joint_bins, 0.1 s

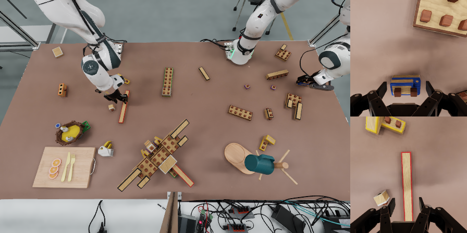R joints 2 6 20 -148 -4 155 -150, 411 -350 80, 0 0 -100, 8 100 0, 60. L joints 49 22 7 -133 21 148 49, 237 957 19, -25 4 -97, -20 -98 1, 89. Camera 827 28 939, -34 -2 -94, 0 100 -2

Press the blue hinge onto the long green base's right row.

128 128 128 128 128 128 128 169 128 128 128 128 128 128 128 255
